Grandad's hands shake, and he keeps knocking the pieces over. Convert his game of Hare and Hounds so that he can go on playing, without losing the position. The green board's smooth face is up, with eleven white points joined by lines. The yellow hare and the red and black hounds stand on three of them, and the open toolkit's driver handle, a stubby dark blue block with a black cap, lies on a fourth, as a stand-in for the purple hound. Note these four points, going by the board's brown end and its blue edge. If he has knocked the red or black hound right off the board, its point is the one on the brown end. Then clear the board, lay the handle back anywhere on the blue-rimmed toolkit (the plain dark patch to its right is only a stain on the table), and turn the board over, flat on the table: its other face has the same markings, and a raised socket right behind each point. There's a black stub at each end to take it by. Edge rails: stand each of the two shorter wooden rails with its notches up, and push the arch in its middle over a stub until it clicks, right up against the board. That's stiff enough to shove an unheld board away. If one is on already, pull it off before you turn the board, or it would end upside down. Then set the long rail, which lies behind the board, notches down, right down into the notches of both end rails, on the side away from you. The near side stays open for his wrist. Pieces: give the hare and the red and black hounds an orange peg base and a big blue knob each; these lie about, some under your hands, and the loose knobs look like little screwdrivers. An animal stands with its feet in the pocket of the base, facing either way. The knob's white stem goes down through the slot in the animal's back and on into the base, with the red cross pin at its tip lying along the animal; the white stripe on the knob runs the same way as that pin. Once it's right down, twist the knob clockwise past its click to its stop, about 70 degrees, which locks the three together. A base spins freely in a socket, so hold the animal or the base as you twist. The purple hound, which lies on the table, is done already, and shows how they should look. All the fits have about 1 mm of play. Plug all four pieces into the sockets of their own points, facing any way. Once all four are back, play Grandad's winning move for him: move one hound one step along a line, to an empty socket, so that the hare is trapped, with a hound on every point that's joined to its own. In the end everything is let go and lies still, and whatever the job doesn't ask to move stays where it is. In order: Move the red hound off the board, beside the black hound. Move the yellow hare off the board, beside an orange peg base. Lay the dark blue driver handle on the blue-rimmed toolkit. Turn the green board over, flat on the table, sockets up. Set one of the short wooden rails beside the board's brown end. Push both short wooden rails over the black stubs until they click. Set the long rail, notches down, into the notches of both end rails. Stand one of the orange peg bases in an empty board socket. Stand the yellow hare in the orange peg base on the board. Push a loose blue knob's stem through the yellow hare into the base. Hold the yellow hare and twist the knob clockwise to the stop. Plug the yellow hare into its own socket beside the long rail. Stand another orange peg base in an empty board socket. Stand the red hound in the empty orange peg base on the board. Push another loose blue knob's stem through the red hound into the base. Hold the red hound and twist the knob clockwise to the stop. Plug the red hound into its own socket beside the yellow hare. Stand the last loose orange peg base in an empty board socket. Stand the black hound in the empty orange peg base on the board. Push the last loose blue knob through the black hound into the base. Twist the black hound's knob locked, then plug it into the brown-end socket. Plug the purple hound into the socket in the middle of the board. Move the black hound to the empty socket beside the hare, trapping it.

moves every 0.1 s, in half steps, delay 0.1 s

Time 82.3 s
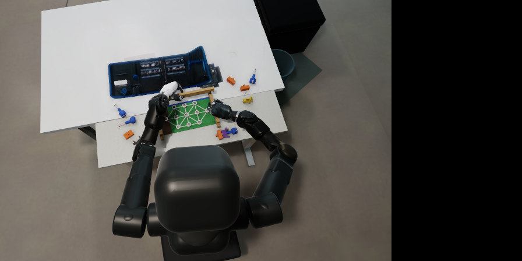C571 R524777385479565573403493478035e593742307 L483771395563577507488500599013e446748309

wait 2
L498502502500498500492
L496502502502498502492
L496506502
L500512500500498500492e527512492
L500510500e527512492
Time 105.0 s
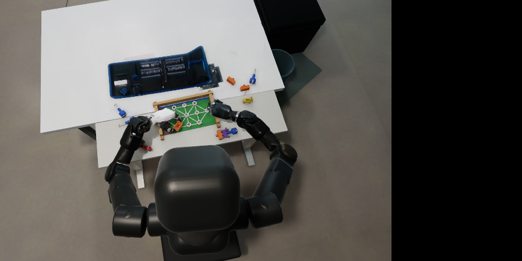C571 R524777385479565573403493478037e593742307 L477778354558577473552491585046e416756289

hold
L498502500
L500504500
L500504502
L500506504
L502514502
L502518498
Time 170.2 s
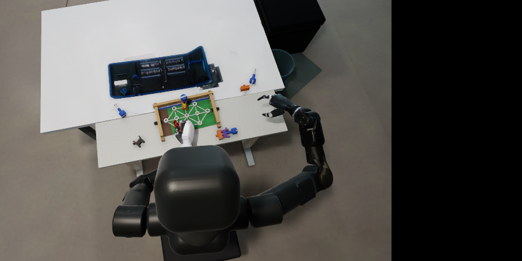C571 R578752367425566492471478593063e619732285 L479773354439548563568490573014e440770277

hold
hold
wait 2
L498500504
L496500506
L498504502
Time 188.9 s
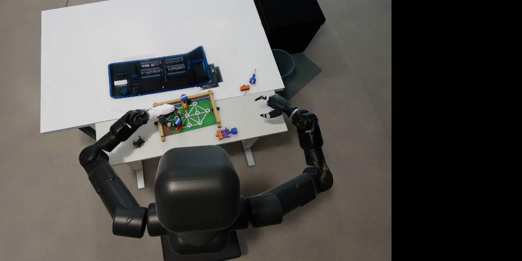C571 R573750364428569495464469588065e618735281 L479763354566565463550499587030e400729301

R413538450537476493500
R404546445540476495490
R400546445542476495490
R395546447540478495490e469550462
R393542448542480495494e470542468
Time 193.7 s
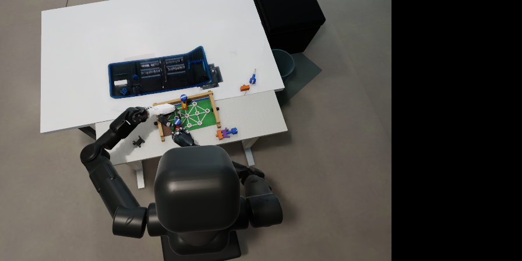C571 R479778352469546583406472480016e567766288 L479763353561565456559499581030e402728303

R510502503502460496490e536474535 L504498504500514500490
R512502505502460496490e528474534 L504498504500514500490
R510498505502478500490 L504498504500508500532
R506500502502492498490 L502498502500502500532
R504500502 L500498502502500498521
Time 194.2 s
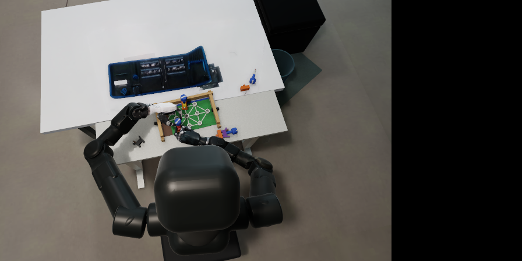C571 R480778352449545573414474457016e573761296 L479764353557565449566501575048e404727306

L502492504502500498506
L502492504
L504490506
L502492504
L500492506502476498500
L499490508504454498500
L494496496502448498500
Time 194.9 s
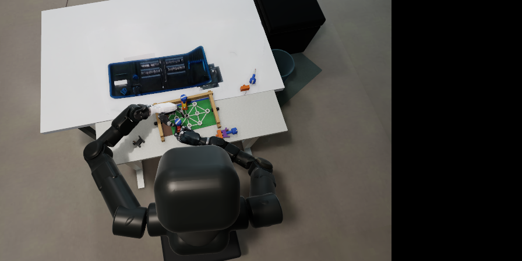C571 R480778352449545573414473456016e573761296 L480763355565565460553499585051e402726304

L493502489500448498500
L497502488498448498500
L499502486498448498500
Re495508490 L487502491501452510500e503332570
Re495508490 L484490503505448512500
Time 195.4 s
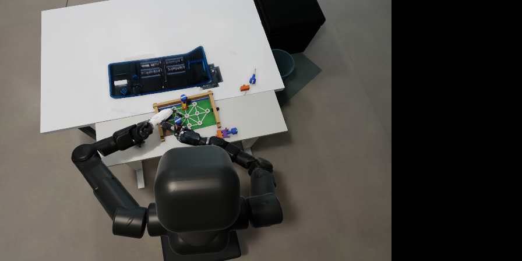C571 R480778352449545573414474456016e573761295 L480765354579561490511501599051e396720301

L490486503505470510460
L506488496504498506460
L506492500502502502470
L504498498500500500476
L504498498500500498476
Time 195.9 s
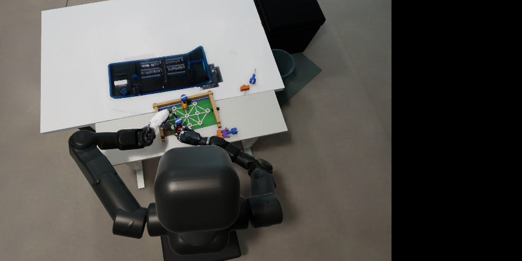C571 R480778352449545573414474456016e573761295 L478763355576565506493499600029e399705309

L504498498500500498476
L502500498500518500490
L502504498498536502490
L498502502500540502490e507456511
L496500504500540502490e511462513
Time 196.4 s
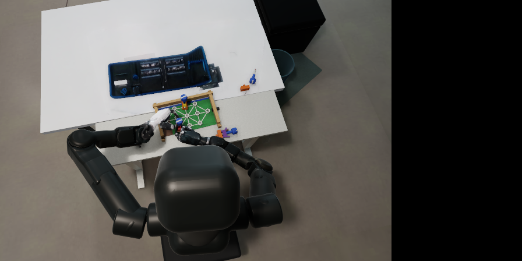C571 R480778353449545573414474457016e573761294 L479763354576564494508499600029e399703309

L496500504500542502490
L500498506502540500490
L502502504502540500490
L504502504500540502490
L500504504500522502500
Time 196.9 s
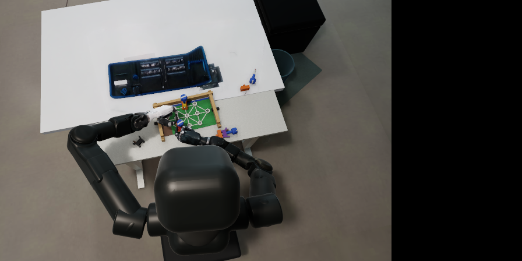C571 R480778353449545573414474456016e573761294 L479763354567565464547500588000e401699312

L500502504502506502500e502510500
Le496510496
hold
hold
L498500498500500500540
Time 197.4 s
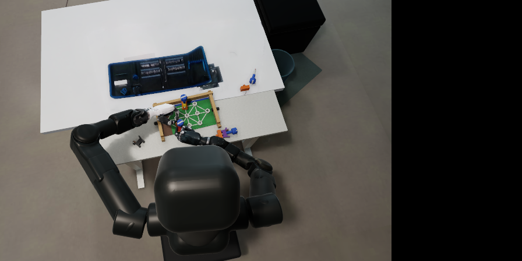C571 R480778353449545573414474457016e573761294 L479763355566566463550499587000e403700313

L498502498500500500540
L500502498498500500540
L500502500498500500523
L500500502500500500511
L500500502500500500505
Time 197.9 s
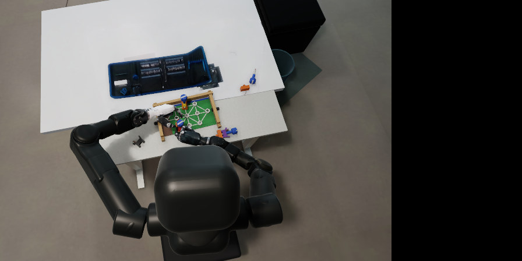C571 R480778353449545573414474456016e573761294 L479763354565565462550500586050e402700313

hold
hold
L496492500
L492482497
L488466505500498498500
L483452513e479486483
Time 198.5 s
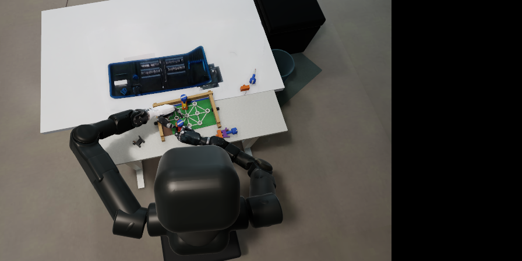C571 R480778353449545573414474456015e573761294 L479762353565565461551500586050e402699312

L485464511e483494487
L491484507
L494502500
L496504498
hold
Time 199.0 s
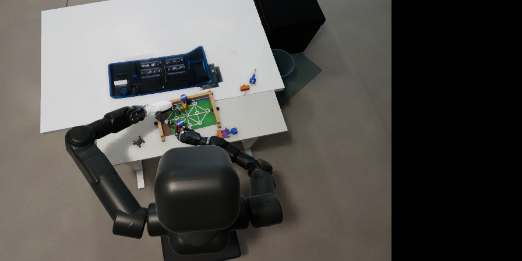C571 R480778353449545573414474456015e573761294 L477756355567564462550499587051e400697311

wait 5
R500500500500502500530
R500500500500502500530
R500498500500500500518
R500500502500500500505
hold
hold
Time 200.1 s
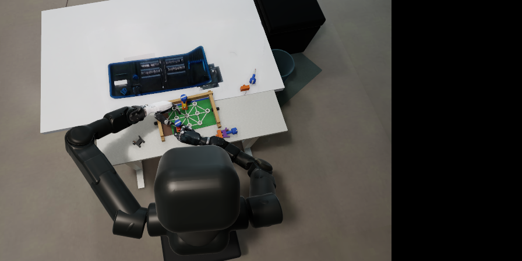C571 R480778352449545573414474457035e573761294 L477756355566565463550499587051e400697310

hold
R502492496
R506488494
R507474486
R507468480
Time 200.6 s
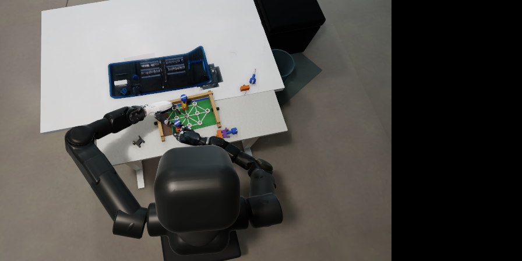C571 R480775351448545573414473456035e573761294 L477756355566565463550499587051e400697310

R505476484
R506494494
R506506500
R504506500
R504504500
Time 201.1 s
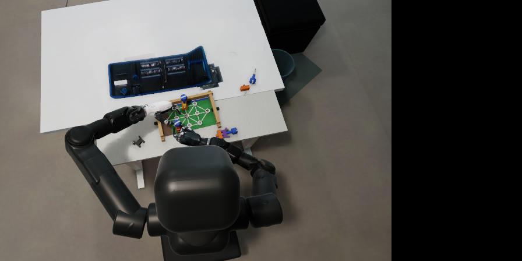C571 R480771349448544573414473456035e576761294 L477756355566565463550499587051e400697310

R504504500
R504504500
hold
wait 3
R502494498500500494505 L497494512506508500500
R506486496501500488505 L494488524510516503500
